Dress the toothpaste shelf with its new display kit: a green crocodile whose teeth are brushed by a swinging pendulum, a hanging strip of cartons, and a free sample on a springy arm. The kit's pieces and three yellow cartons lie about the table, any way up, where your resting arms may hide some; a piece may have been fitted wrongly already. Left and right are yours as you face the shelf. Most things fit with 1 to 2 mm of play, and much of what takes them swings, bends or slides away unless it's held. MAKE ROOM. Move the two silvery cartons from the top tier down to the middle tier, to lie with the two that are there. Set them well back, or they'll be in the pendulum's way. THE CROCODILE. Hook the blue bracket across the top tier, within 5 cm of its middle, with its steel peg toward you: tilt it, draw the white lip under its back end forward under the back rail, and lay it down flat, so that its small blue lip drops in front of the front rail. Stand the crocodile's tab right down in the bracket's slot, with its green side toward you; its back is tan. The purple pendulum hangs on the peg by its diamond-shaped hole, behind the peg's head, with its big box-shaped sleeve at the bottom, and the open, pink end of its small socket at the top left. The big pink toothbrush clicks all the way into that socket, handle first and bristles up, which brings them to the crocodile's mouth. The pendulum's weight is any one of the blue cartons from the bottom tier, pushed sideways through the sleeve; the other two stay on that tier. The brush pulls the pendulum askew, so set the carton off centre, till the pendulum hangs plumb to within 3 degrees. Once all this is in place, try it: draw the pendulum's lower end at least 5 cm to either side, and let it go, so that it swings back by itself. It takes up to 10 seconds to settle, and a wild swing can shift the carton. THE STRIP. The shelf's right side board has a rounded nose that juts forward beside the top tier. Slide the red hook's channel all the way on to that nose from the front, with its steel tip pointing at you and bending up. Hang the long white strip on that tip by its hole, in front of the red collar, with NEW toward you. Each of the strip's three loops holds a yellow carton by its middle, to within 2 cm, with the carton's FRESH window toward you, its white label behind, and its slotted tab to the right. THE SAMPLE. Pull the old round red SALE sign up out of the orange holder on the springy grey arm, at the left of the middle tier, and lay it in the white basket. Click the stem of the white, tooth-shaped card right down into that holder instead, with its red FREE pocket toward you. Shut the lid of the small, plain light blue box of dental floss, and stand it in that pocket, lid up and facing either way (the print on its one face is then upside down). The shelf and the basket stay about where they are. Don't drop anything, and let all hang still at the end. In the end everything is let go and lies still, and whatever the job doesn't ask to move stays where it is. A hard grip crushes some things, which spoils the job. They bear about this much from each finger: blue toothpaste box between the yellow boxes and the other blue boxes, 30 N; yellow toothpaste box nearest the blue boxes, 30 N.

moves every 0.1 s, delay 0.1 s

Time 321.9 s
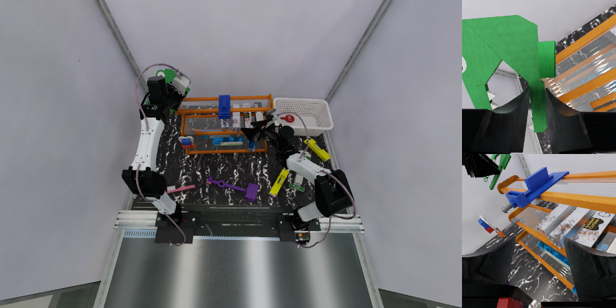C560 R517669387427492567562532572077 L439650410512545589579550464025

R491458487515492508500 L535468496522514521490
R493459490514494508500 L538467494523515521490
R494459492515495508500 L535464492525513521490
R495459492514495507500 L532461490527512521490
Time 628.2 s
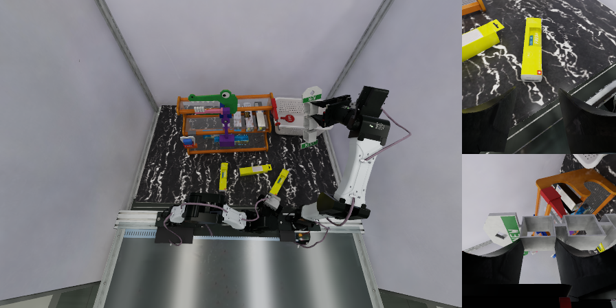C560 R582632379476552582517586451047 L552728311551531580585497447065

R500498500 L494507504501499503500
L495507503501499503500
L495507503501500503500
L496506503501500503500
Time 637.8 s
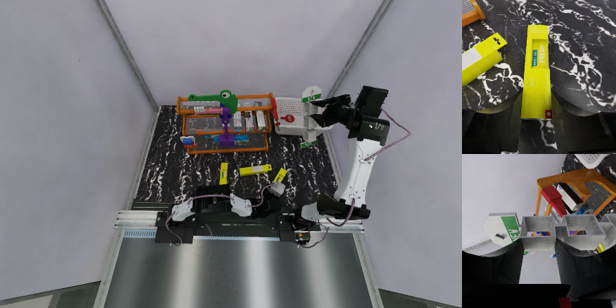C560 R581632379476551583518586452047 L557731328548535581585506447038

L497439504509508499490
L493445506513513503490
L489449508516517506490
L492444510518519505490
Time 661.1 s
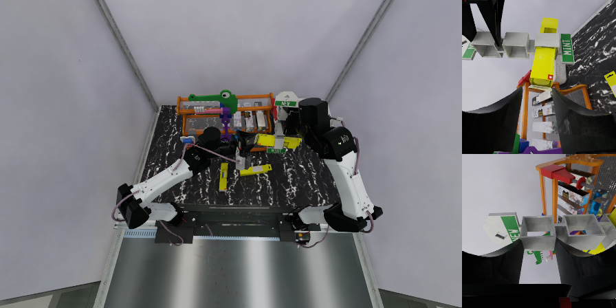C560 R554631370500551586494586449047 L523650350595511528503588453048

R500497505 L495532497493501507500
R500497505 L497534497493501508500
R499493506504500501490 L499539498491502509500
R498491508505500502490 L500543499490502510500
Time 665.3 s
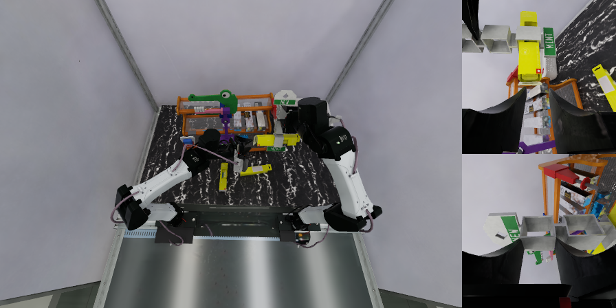C560 R553630371500550587496587450047 L521657349595519526497586449031

L501492503500500500486
L504490502500501499491
L507490501501501499495
L509490500
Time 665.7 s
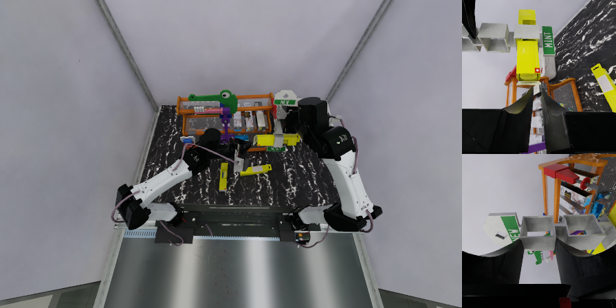C560 R553630371500550587496587450047 L521658350594520526497585448013

L508491499
L506490499
L504489499
L504488498
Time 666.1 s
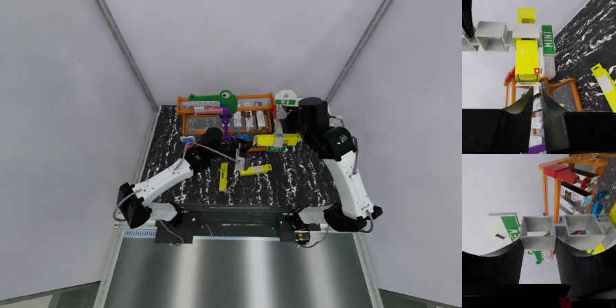C560 R553630371500549587496587451047 L522659350594521526496585448013

L504488498
L504488498
L504488498
L504488498
L503490499
L502496499
hold
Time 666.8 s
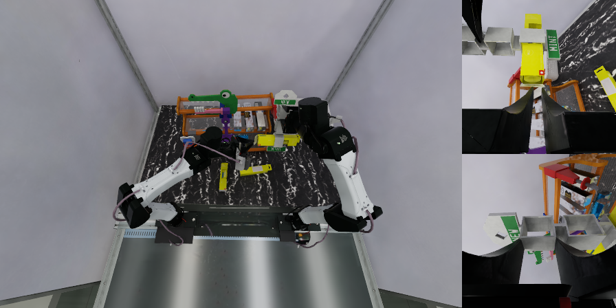C560 R553630371500549587496587451047 L522655350595518526497586449013

L501502500
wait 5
L504499502
L507497504
L510496504
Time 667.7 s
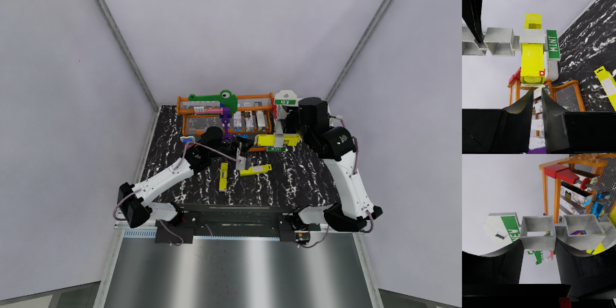C560 R553630371500549587496587451047 L523656350595519526497586449013

L510496503
L510497501
L510497500
L507497500
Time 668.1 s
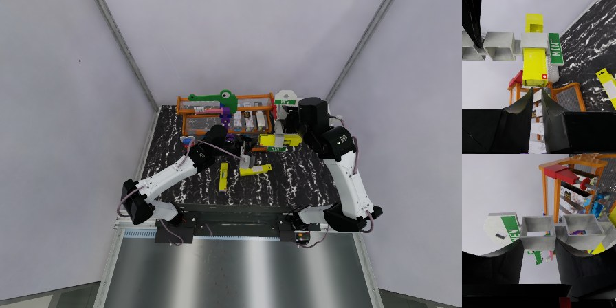C560 R553630371500550587496587451047 L527655351595519526496586449013

L503497500
L500497501
L500497501
L500497500
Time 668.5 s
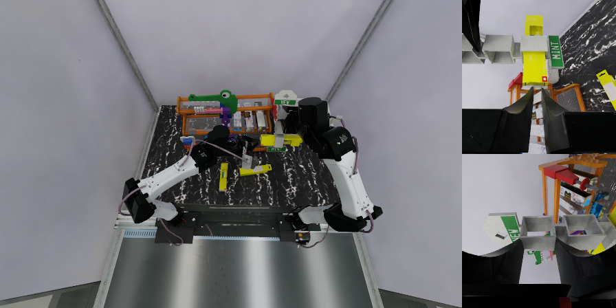C560 R553630371500550587496587450047 L528655351595520526496586449013

L500497501
L494497501
L489497502
L486498502
L486498500
L484498500
L484499498
L483501497
L483503497
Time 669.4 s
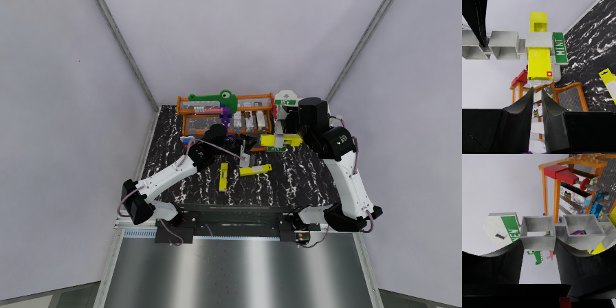C560 R553630371500550587496587450047 L526653352595518527498586449013

L484505497
L487505497
L490505497
L492505497
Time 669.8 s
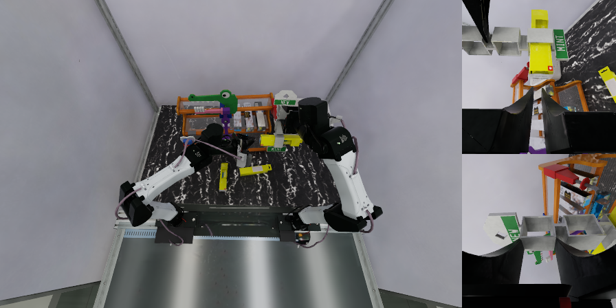C560 R553630371500550587496587450047 L523653352595518527498586449013

L492505497
L492505498
L492505498
L492505498
L492505498
L492505498
L493503498
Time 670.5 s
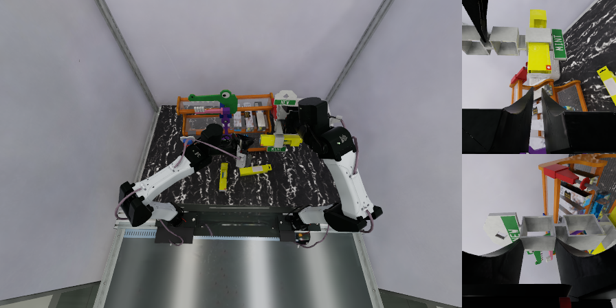C560 R553630371500550587496587450047 L522654352595519526497586449013

L496500498
L499499498
hold
hold
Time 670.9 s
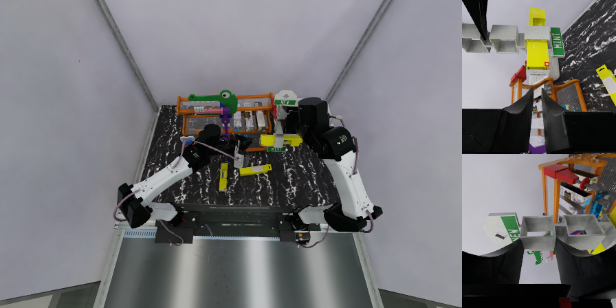C560 R553630371500550587496587450047 L521654351595519526497586449013

hold
R511503505500494499490 L488501497499499500500
R522505510500487498490 L475500494498498500500
R530507514501480497490 L476509492492495501540
R526504512503473496490 L485515491487493502540
R515502509504467496490 L497528493480490502540
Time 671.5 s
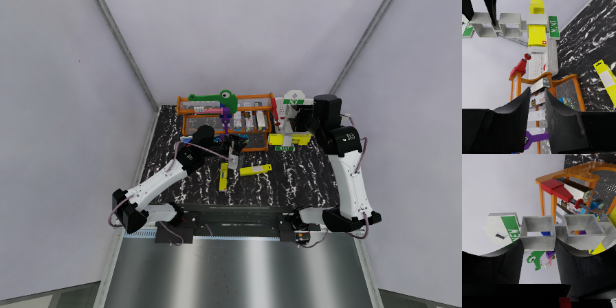C560 R565634376498553585497585447047 L515654350594519528499585448037

R509501508505464496490 L502542499474486504516
R508504510505463496490 L502548500472483505511
R509507513504463496490 L501545501473481504500
R512504512505463496490 L499545501473479504500
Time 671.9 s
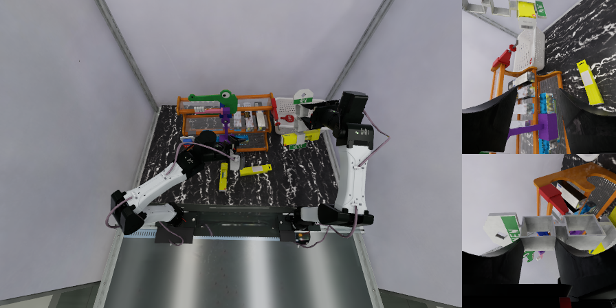C560 R575637380480553582509585448047 L514662347591527532502574433066

R513498509506463496490 L498547501473478504500
R503495499506471497490 L497546500474476504500
R492495491504478498490 L496545499476475504500
R483496484502484500490 L494545498477474503500
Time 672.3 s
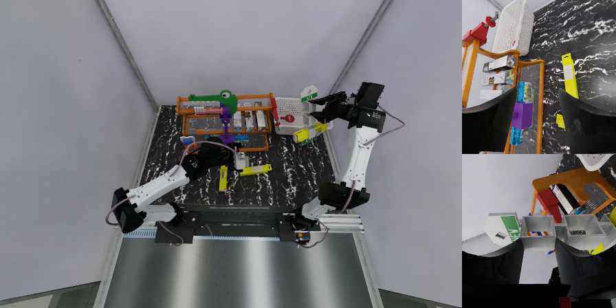C560 R584639388464552577524585453047 L514672346583539540512557419066

R483492485502488501490 L492544498478473503500
R486492489502491501490 L490543498479472502500
R488492491502493501490 L490541497481471502500
R489492491502493502490 L488541495482470501500
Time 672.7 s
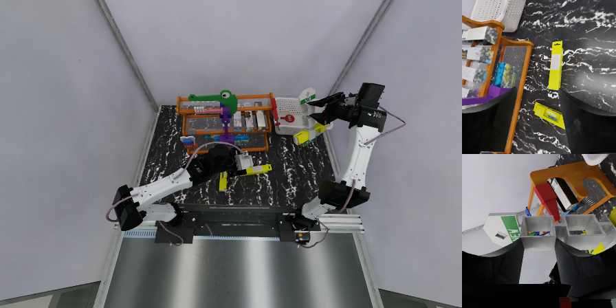C560 R582640386460552575527585455047 L512683343572550547527542413066

R489492492502493502490 L487540495484469501500
R489492492502494502490 L485538495485468500500
R490493492501494501490 L484536495487467500500
R490493492501494501490 L482534495490466499500
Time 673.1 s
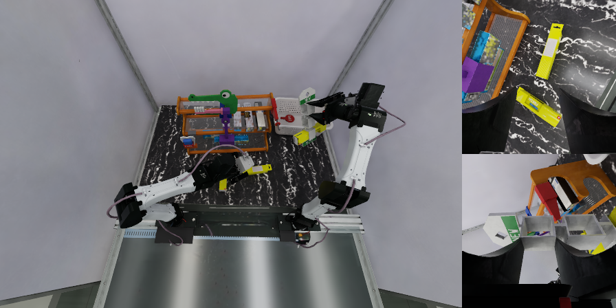C560 R582639386459552575527585456047 L510693340559560554547529417066

R490493492501494501490 L480533494492465499500
R490493492501494501490 L478531495495465498500
R490493493501494501490 L477528496497464497500
R490493493501494502490 L476524497501464495500
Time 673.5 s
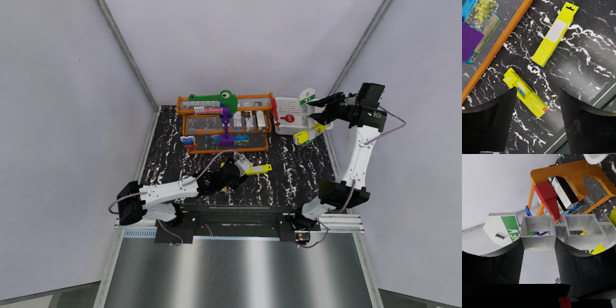C560 R582639386459552575527585456047 L505702336543565563568522430066

R490493493501494502490 L475522497503465494500
R491494494501494502490 L474518498507466493500
R490494494501494502490 L473514500509466492500
R490494494501494502490 L474509501513467490500
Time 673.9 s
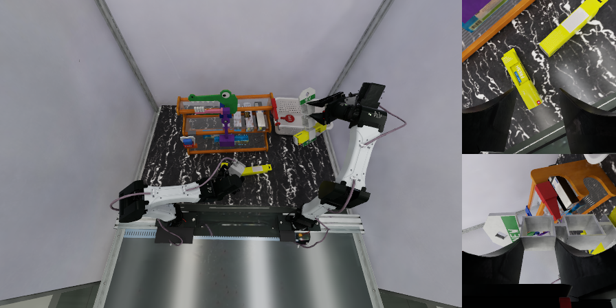C560 R582639386459552575527585456047 L500709333528563572585518451066

R491494494501495502490 L474506502516468489500
R491494494501495502490 L474502502519471488500
R491494494501495502490 L474497503521473487500
R491494494501494502490 L476496504522476487500
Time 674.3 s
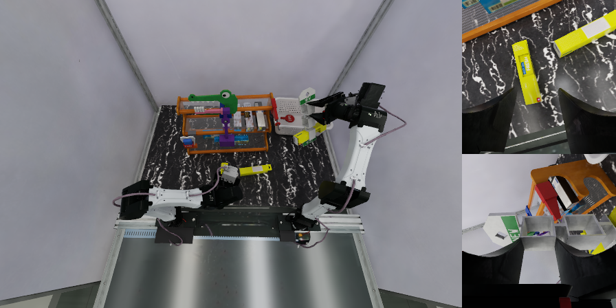C560 R582639386459552575527585456047 L495712330516554583596512474066

R491494494501494502490 L478495504522479487500
R491495494501495501490 L484504505519484490500
R492496495501496501490 L488510505516488493500
R493496495501496501490 L493510506512492495500
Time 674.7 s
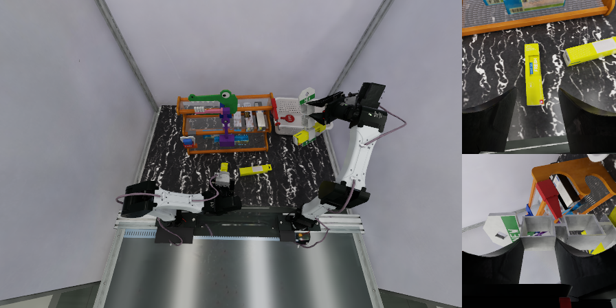C560 R581639385458551575527586457047 L491715329507542590599503490066

R493496495501496501490 L497507505510494496500
R493496495501496501490 L499504504509496496500
R493496495501496501490 L499503504509496498500
R493496495501496501490 L498505503508497500500
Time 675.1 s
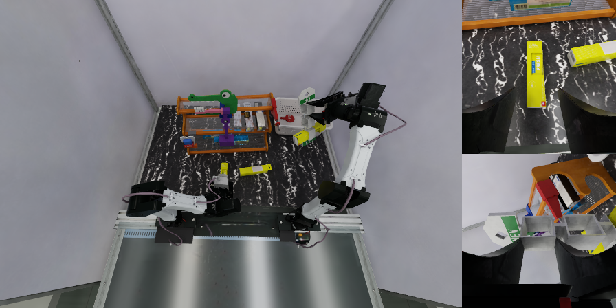C560 R581639385458551575527586457047 L490720330505539592600501494066

R494497495501496501490 L498504503508497500500
R495497496 L497503502507497500500
R496498497 L496503502507497501500
R497498498 L496501502507497501500
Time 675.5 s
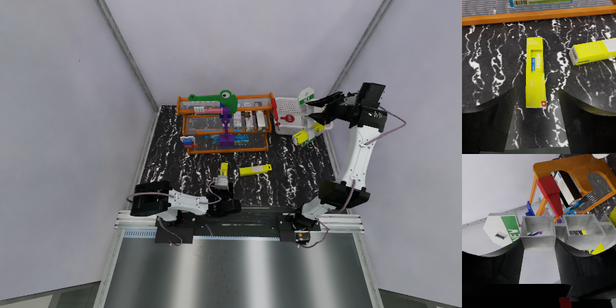C560 R580638385455550574528586458047 L490723330505539592600500494066

R498498498 L496499502507497501500
R498498498 L496497503507497501500
R498498498 L496495503508498501500
R498498498 L496495503508498501500
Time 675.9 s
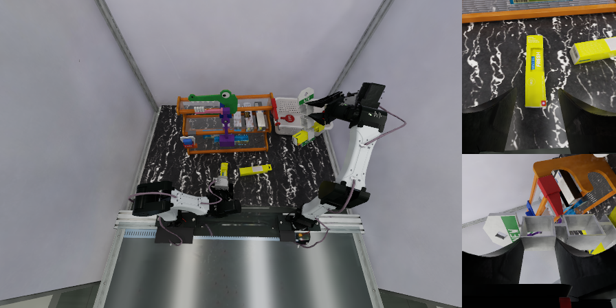C560 R580638385455550574528587458047 L490724330505539592600500495066

R498498498 L495495502507498502500
R498498499 L496494502507498503500
R499498499 L496494502507498503500
R499498499 L496494502507498503500
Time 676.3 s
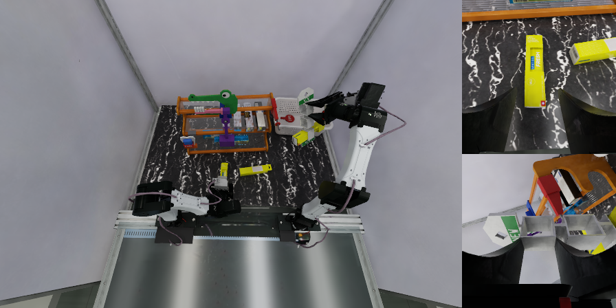C560 R580638384455550574528587458047 L490724330505539592600498495066

R499499499 L496494503507498503500
L496494503507498503500
L496494503507498503500
L495494502507498503500
L495494502507498503500
L495494502507498503500
L495494503507498503500
L495494503507497503500
L495494502507498503500
L495494502507498504500
L495494502507498504500
L495494503507498504500
L495494503507498504500
L495494502507498504500
L495494502507498504500
L495494502507498503500
L495494502507498503500
L495494503507498504500
L495494503507497504500
L495494502507498504500
L495494502507498504500
L495494503507498503500
L495494503507498503500
L495494503507498503500
L495494502507498504500
L494494502507498504500
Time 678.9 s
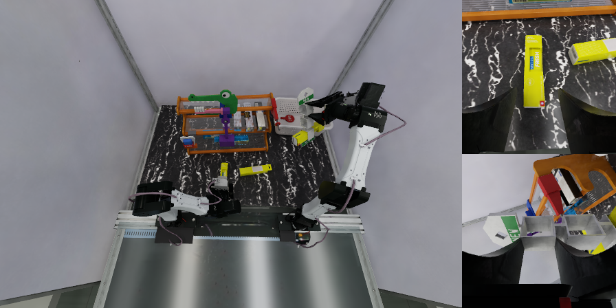C560 R579638384454550574528587458047 L491724330506538592600498495066

L494494502507498504500
L494494502507498504500
L494494502507498504500
L494494502507497504500
L494495503507497504500
L495496503505498503500
L498495503504498501500
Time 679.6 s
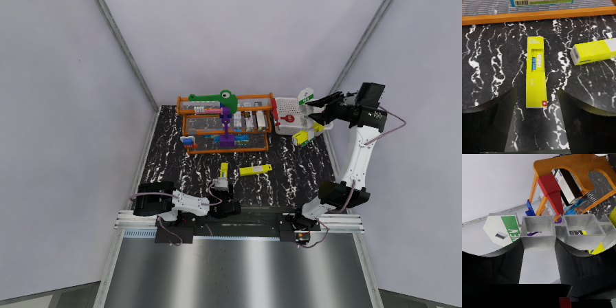C560 R579638384454550574528587458047 L490724330504536593600501495066

L499495503504498500500
L499495503504498500500
L499495503504498500500
L499495502504498500500
L500505508504498499500
L501513513504497498500
L501518515504497498500
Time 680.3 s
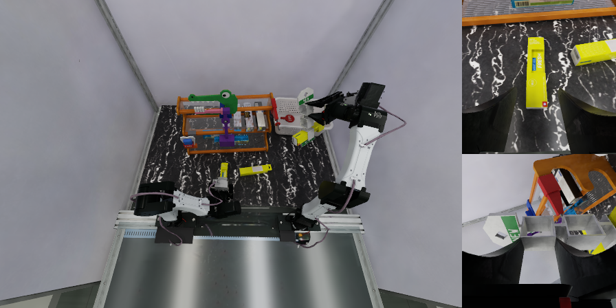C560 R579638384454550574528587458047 L490725330504535594600501495066

L501517514503497498500
L504512511503498497500
L504510509503498497500
L503508507502498497500
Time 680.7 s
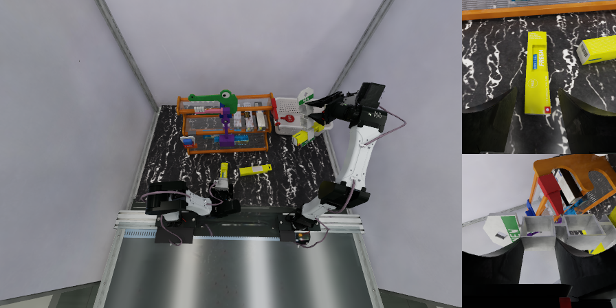C560 R579638384454550574528587458047 L490732333503534594600501496066

L500507506502498499500
L499506505
L498507504
L496509504
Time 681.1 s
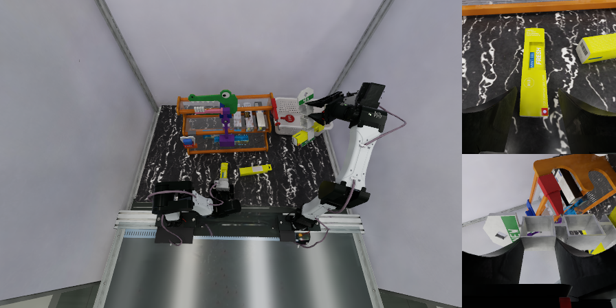C560 R579638384454550574528587458047 L491734333503533594600500496066

L496508503501498501500
L496505503
L497502504
L498500504
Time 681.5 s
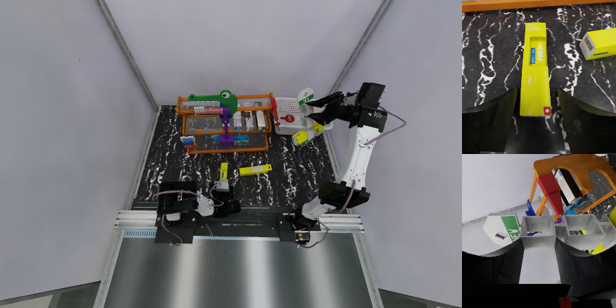C560 R579638384454550574528587458047 L490737333503533594600501496066

L498500504
L497501504
L497501504
L497501503
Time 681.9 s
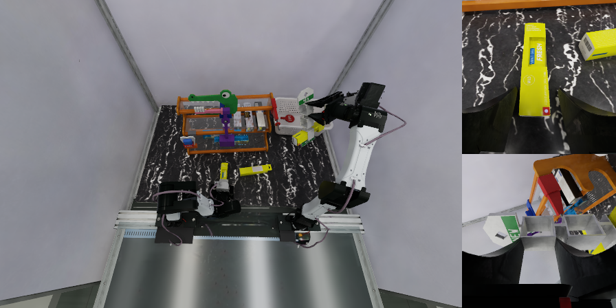C560 R579638384454550574528587458047 L490737333503533594600501496066

L497500503
L497500503
L497500503
L496500504
L497500503
L497500503
L497500503
L497500503
L497500503
L497500503
L497500503
L498500502
L498500502
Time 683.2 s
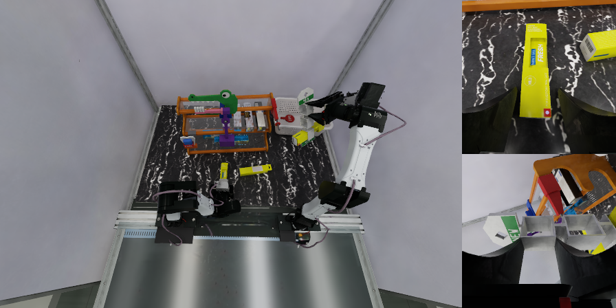C560 R579638384454550574528587458047 L490737334502533594600501497066

hold
hold
hold
hold
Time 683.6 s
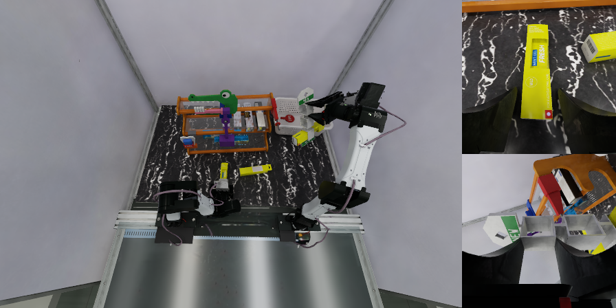C560 R579638384454550574528587458047 L490737334502533594600501498066

hold
L500500500500500500491
L500500500500500500491
L500500500500500500482
L500500500500500500482
L500500500500500500482
